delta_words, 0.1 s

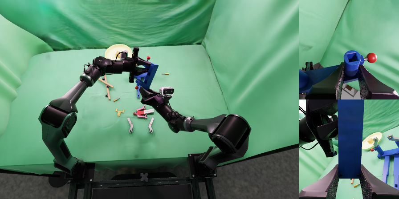R -14 684 400, -62 9 78, 62 66 42, 34. L 2 611 480, 95 29 15, 18 -86 48, 24. Camera 883, 1 89 46, 100 -1 0

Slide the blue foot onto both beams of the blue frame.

R open 15 L right 0 tipaway 0 close 11
